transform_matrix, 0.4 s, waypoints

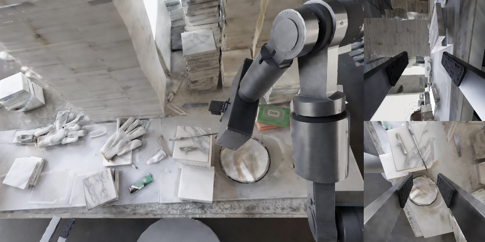R 470 -167 190, 0 24 -97, 99 -15 -4, 43. L 178 264 75, 99 -9 -7, -7 0 -100, 59. Camera 248 -172 696, 41 20 -89, 16 -98 -15
right matrix: 0.159 0.987 -0.001 0.470 0.958 -0.154 0.241 -0.167 0.238 -0.039 -0.971 0.190; gripper: 0.043
left matrix: -0.092 -0.069 0.993 0.178 -0.996 0.004 -0.092 0.264 0.002 -0.998 -0.069 0.075; gripper: 0.059

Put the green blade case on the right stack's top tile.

right matrix: -0.157 0.985 -0.071 0.405 0.948 0.171 0.268 -0.033 0.276 -0.026 -0.961 0.176; gripper: 0.049
left gripper: 0.060
